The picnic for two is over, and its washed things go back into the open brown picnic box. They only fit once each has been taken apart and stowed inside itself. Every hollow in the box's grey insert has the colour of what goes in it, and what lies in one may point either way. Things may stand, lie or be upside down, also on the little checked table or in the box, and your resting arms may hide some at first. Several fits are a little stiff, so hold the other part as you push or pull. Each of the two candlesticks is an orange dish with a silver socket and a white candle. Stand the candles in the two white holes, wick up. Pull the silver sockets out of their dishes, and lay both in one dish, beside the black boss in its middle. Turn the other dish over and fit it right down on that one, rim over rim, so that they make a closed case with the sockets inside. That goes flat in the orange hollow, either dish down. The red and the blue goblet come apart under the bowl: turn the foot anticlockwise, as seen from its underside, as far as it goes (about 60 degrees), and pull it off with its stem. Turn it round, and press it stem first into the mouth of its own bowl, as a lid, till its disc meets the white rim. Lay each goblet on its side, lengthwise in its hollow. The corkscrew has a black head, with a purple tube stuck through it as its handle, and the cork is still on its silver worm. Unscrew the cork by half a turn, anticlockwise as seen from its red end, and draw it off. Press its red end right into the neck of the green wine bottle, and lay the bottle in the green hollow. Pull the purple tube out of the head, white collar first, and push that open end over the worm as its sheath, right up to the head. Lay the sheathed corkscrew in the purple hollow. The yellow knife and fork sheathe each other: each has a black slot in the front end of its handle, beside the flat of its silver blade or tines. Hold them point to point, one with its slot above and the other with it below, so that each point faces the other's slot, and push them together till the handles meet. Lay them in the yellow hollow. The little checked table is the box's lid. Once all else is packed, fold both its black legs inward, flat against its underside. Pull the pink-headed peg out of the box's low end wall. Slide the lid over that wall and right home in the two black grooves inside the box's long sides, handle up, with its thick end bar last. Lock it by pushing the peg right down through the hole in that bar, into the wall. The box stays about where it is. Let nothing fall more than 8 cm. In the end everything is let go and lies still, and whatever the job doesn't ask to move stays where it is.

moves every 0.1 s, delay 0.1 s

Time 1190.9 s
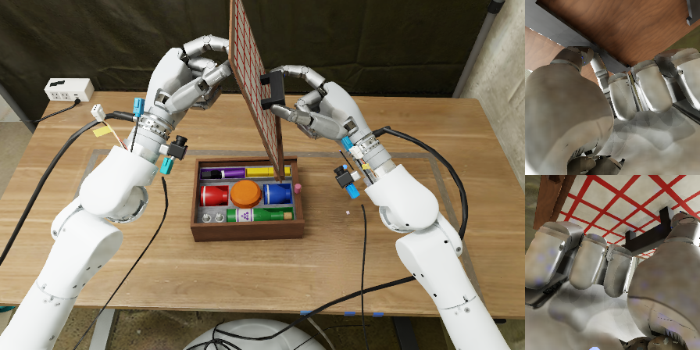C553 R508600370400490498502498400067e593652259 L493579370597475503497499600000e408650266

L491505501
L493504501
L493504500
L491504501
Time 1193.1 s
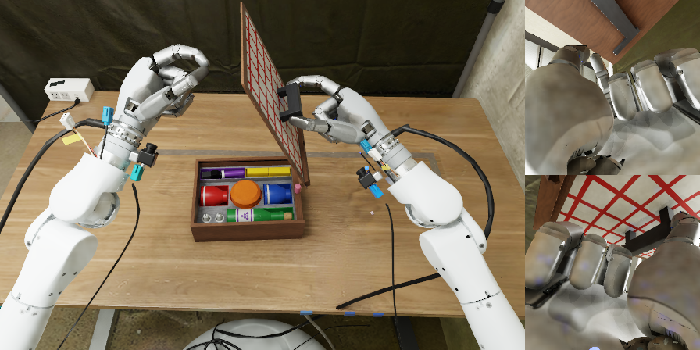C553 R517609373400505498502499400067e600648259 L482584370597476502498499600004e403649260

R527527508500500488490 L504517504501502506506
R527528508500501488490 L508523506502503508506
R527527508500501488490 L511529508503503511506
R527526507500500488490 L513532509502504511500
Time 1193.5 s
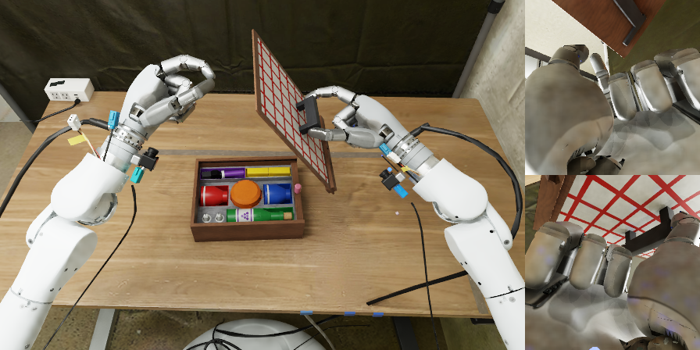C553 R527620376402522498502499400067e605643259 L484592371599486499501496600007e402647261

R527527507500500488490 L514532509502504512505
R527525508500501488490 L514533510503504512505
R527524508500501488490 L514533509503504512500
R517514505500500493490 L509520506502502507500
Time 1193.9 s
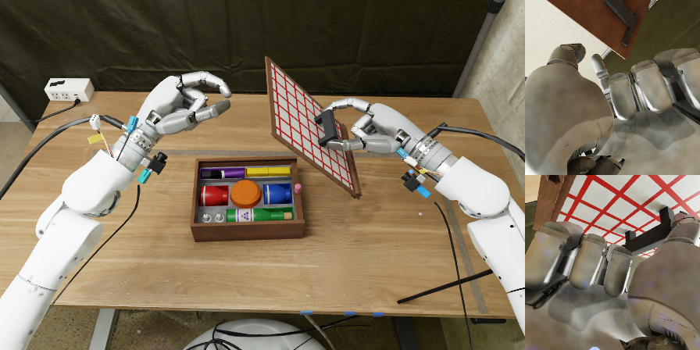C553 R537630378407537498501498400067e609639259 L489605375600503493507493600012e401645266

R517515505501500493490 L509519506502502508505
R521520506501500490490 L512526507503504510505
R527526508500500488490 L514533509503504512500
R517515505500500492490 L509520507502502508500
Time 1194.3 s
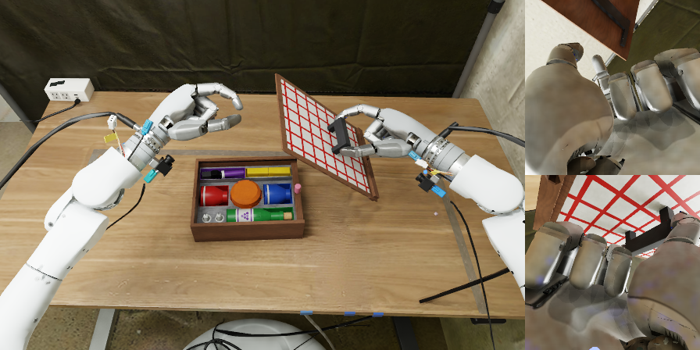C553 R545638380413548498501499400067e611636261 L493616377598516489512491599016e401644270

R516515505500500493490 L510519506502503507506
R520520506500500490490 L512525507503504510506
R526526508500501488490 L515533509502504512500
R517514505500500493490 L510518506502502507500
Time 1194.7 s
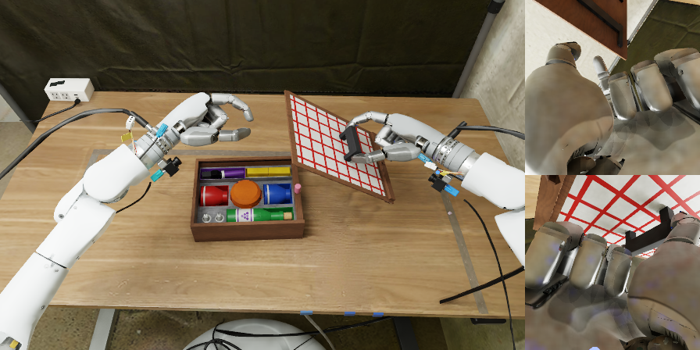C553 R553646383419559499501499400067e612634263 L497626379595529486518490598021e402643275

R516514505500500493490 L511518506502503507505
R521520506500500490490 L513525507503504510505
R526525508500501488490 L515532509503504512500
R517514505500500493490 L511518506502502507500
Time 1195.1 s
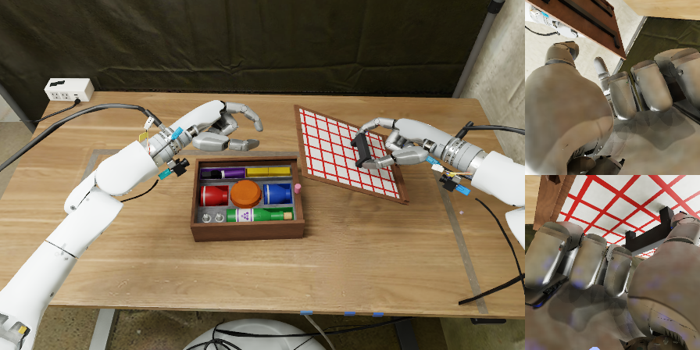C553 R560653385428569499501499400067e613632266 L501637382589542483523490597026e404641280

R516513505500500493490 L511518506502503507500
R521519506501500490490 L513525507503504510500
R527525508500500488490 L516531509502504512500
R517514505500500493490 L512517506501503507500
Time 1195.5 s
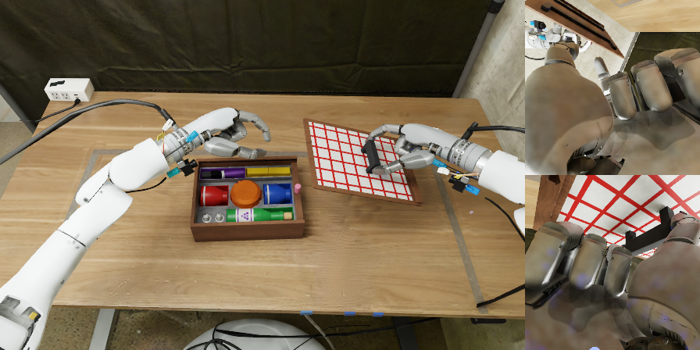C553 R568661387437578499501500400067e613630269 L505647384582554481528491595026e407640286

R517513506500501493490 L512517505502503507506
R521518506501500491490 L513525507503504510506
R527525508500500489490 L516532508503504512500
R517513506500501493490 L512517506502503507500
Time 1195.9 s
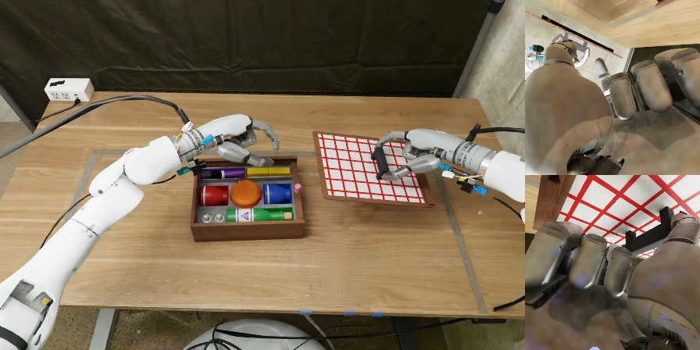C553 R576669389447585499501500400067e613629272 L509657387573565479534492594031e411638292

R514510507501501494490 L512517505502503507500
R518515506501500492490 L513525507503504510500
R523521506500500490490 L517531508503504512500
R513511505500500494490 L513517506502503507500
